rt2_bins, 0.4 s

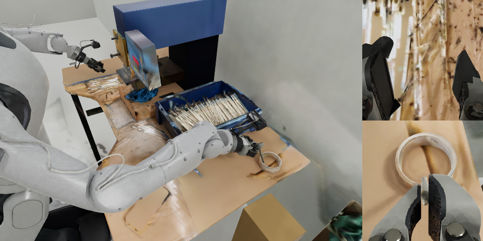R 723 -348 136, 88 -13 -46, -14 -99 0, 5. L 358 544 120, 70 -12 -70, 5 -97 22, 41. Camera 212 -709 751, 35 67 -66, 88 -47 0

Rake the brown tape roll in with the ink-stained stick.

0 110 131 128 128 131 127 255 133 139 121 134 139 127 166
